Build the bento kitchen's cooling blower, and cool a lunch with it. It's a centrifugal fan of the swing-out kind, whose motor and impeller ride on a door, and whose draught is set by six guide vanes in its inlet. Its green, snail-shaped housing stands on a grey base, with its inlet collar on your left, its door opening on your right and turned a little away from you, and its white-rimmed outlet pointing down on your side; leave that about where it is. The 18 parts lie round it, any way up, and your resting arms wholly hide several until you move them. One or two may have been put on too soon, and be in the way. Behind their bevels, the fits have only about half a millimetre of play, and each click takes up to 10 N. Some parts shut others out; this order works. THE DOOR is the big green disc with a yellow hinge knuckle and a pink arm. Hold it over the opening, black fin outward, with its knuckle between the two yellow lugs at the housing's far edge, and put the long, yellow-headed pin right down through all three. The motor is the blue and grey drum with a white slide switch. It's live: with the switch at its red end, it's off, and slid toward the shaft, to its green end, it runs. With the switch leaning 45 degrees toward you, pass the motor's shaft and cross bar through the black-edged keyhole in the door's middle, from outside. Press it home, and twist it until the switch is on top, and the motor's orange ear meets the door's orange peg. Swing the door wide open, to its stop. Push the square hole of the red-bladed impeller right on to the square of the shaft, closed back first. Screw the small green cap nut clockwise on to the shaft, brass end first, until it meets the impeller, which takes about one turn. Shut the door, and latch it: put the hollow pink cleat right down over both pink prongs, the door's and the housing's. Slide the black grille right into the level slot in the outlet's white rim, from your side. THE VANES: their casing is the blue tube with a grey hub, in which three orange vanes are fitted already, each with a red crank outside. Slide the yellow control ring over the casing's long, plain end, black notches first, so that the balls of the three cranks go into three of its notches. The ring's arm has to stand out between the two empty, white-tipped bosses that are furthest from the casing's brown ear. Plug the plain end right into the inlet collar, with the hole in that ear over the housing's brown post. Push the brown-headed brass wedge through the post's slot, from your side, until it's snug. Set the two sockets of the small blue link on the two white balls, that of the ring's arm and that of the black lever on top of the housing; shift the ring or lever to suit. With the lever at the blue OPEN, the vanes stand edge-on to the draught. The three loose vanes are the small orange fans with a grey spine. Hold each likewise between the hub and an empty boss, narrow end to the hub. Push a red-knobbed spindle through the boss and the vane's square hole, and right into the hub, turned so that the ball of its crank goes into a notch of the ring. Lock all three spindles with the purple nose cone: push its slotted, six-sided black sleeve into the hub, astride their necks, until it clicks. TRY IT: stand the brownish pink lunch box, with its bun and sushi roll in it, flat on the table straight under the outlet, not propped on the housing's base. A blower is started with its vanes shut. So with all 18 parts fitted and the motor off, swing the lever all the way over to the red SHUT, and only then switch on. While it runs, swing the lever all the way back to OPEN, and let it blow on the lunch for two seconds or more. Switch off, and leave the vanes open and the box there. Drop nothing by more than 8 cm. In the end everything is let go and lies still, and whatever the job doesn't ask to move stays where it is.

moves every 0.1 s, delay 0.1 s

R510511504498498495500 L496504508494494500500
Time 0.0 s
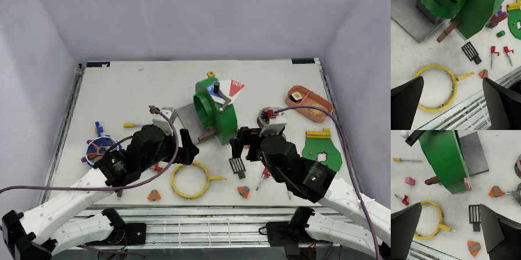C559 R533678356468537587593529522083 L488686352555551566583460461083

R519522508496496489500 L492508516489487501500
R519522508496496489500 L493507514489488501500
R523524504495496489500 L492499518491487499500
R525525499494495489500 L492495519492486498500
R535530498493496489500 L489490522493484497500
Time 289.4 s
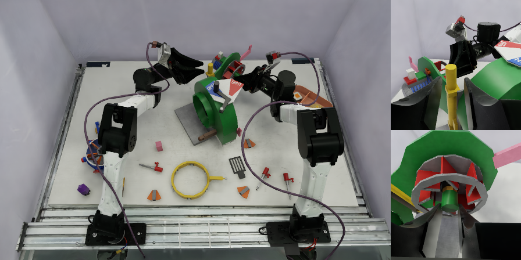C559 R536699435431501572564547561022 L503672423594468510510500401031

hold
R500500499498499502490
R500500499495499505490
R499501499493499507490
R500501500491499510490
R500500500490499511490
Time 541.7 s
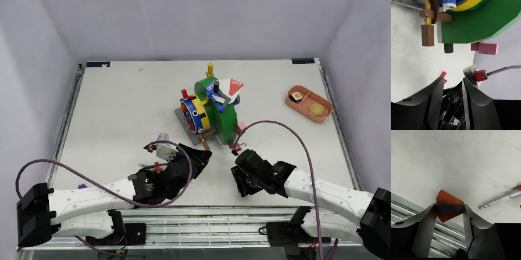C559 R537730334474589537591510540036 L504694349539541583545414521027

R512491495486530506490
R510490496486529506490
R509489496486527506490
R508488498486527506490 L510501499500499500500
R508487499485526506490 L519501498499498499500
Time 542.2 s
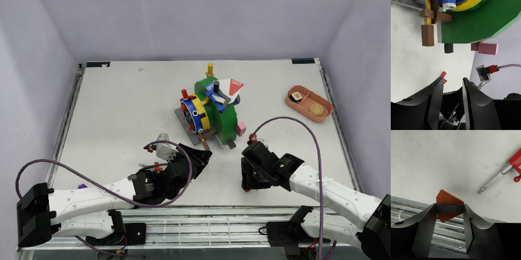C559 R541725335479592533598520506036 L504694349539541583545414521027

R508488501486525505490 L532503492499497500500
R507490501485524505490 L537501489500495499500
R506495498487519504490 L530498491501494498500
R505495499487518504490 L525500488501494499500
R505494500488518504490 L522502487502494500500
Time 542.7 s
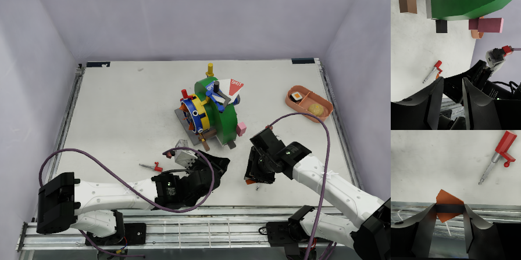C559 R543719338481594529594526477036 L518696343541543581545414523027

R504492503488518504490 L524502484502495501500
R504491504489518504490 L527507483502496501500
R504492504488518504490 L526509486503496502500
R503493504489517503490 L524509489503497502500
R503496501490514502490 L516506493503497502500
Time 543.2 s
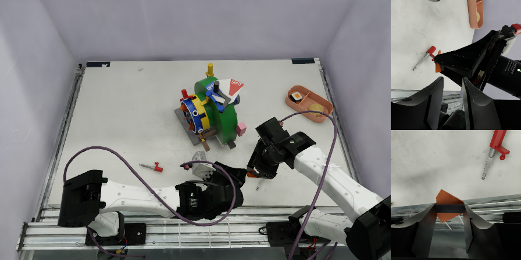C559 R544714342482595524586527457036 L532699334542542580544413523027

R503495504491513503490 L512505503503497501500
R503494506491513503490 L509505510503497501500
R504494509492513503490 L510505514503497501500
R502495508493511503490 L510505514503498501500
R502499502493508502490 L507501512503498501500
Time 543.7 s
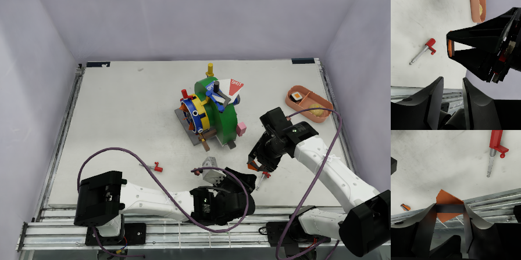C559 R545710347482596522578528443036 L538703332543542580545413522027

R501501499494505501490 L503500514503498501500
R501503496494504501490 L501500516503498502500
R501504496495503501490 L500502517502497503500
R501504496495503501490 L499505517502497503500
R501504496496503500490 L499506516501498504500
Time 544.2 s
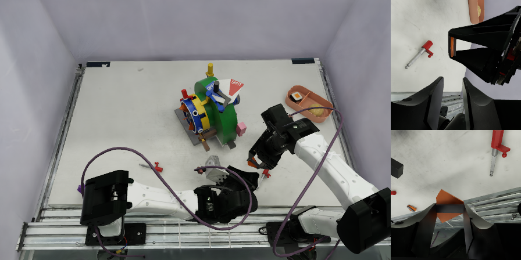C559 R545709348482596522575528440036 L540704335542541581544413521027

R501504497496502500490 L498504514501498503500
R500503497497501500490 L498503512501499503500
R500502498 L498502509501499503500
L498501507501499503500
L498502507501499503500
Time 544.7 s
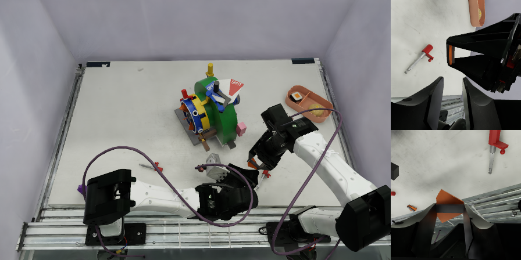C559 R545710347482597518574526438036 L540704337541541581544413521027

L498502507501499503500
L498502507501499503500
L498501505
L498501502
hold
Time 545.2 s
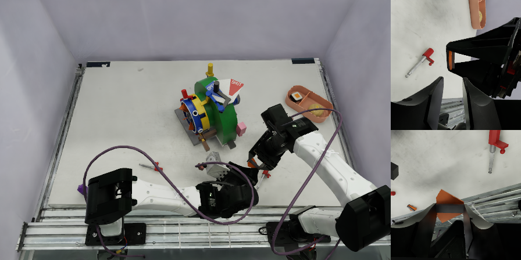C559 R545710347482597518574526438036 L540705338540541582545413521027

L498501500
hold
hold
hold
hold
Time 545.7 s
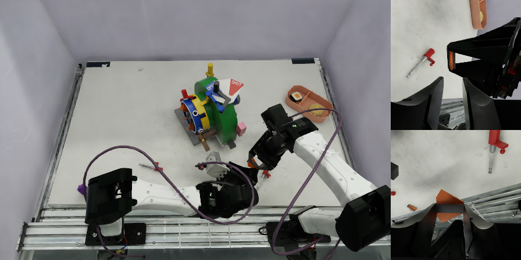C559 R545710347482597518574526438037 L540705338540541582546414521027

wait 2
L503501504
L506503509500501499500
L507505513
L508506514
L509504509
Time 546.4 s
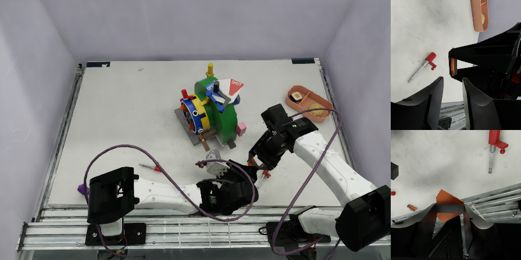C559 R545710347482597518574526438037 L540707341538542582547415521027

L510503506
L509502505
L509502506500501497500
L508501505
L508501505
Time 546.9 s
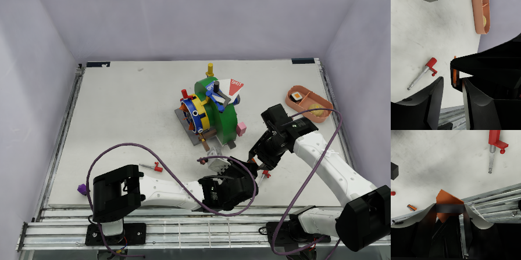C559 R545710347482597518574526438037 L541709345538542582548415521027

L508500505500501498500
L507499504
L506498503
L506498501499501497500
L506497500499501497500
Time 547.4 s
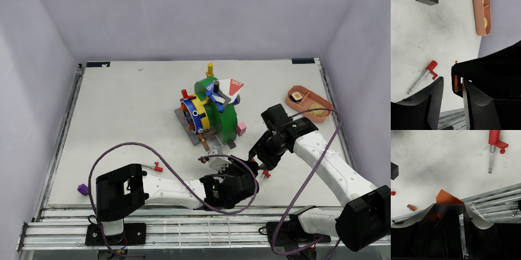C559 R545710347482597518574526438037 L541710346538542583548415521027

L506497500499501497500
L505498500
L504499500
L503499500
L502499500
hold
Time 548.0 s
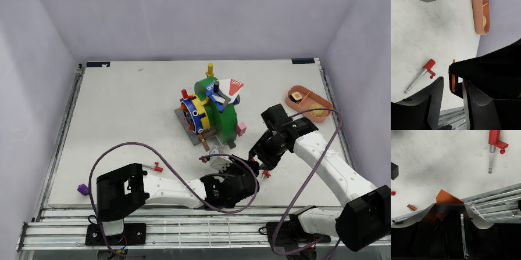C559 R545710347482597518574526438037 L543709346539542582547414521027

hold
hold
hold
hold
L500500500500500500473
L500500500500500500473
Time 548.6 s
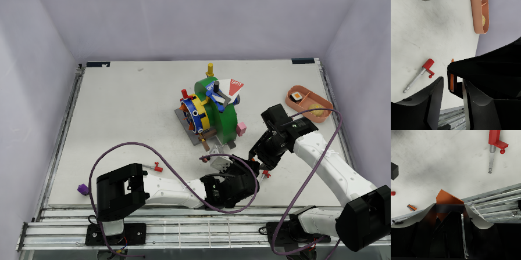C559 R545710347482597518574526438037 L543709346539542582547414521022

L500500500500500500483
L500500500500500500490
L500500500500500500490
L500500500500500500490
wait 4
R500500500500500500515
R500500500500500500515
R500500500500500500514
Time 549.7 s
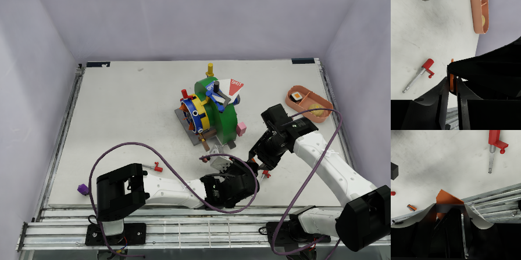C559 R545710347482597518574526438042 L543709346540542582546414521011

hold
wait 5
R501495499
R502490498
R502489498
R502486499
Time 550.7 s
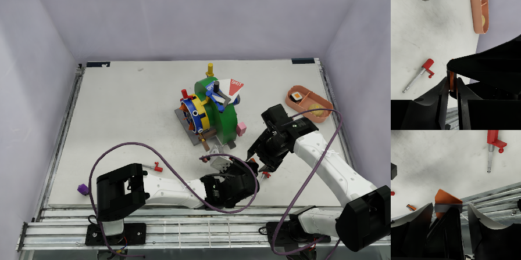C559 R545710346482597517574525437050 L543709346540542582546414521011

R501484501
R500483501
R500483501
R500483500
R500485500
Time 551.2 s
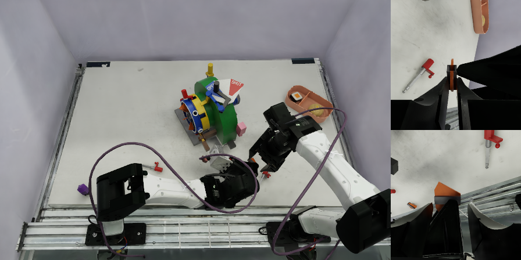C559 R546706346482597517573525436050 L543709346540542582546414521011

R500488501
R500491501
R500492502
R499492503
R499492503
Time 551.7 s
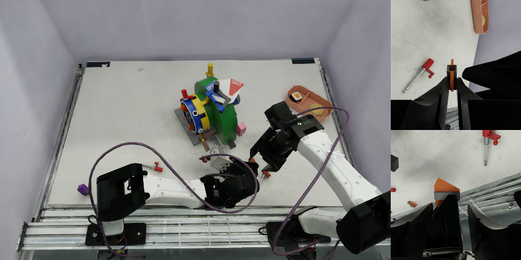C559 R547705345483597517573524436050 L543709346540542582546414521011

R498493503
R499496502
hold
hold
hold
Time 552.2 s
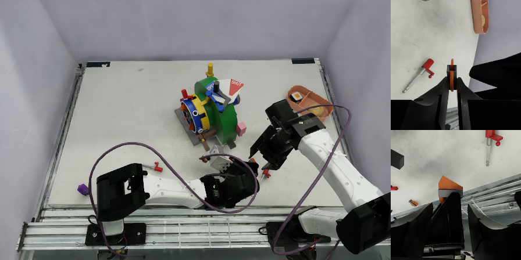C559 R546703346482597518574526438050 L543709346540542582546414521011

hold
R505509503495496498500 L494498490500500501490
R511518506489491496500 L488496480500500503490
R519526510482488495492 L476491477498506507490
R523530510477486496492 L464484478497511510490
R524526508478486499486 L453481489497517511490
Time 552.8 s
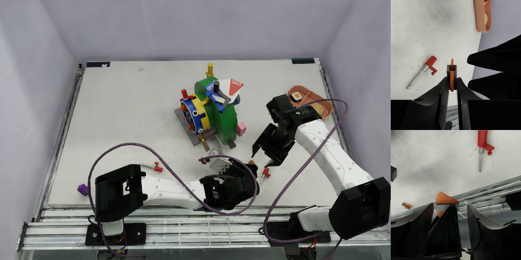C559 R551708349486599507578516439046 L541708344540544581548415522011

R523520505480486502492 L450486500497521512490
R519515502484488503494 L455498506498521513490
R517520501485490504500 L457507508500522514490
R515526500486492505500 L460510503502525513490
R514531501486494505500 L461508501503526511490
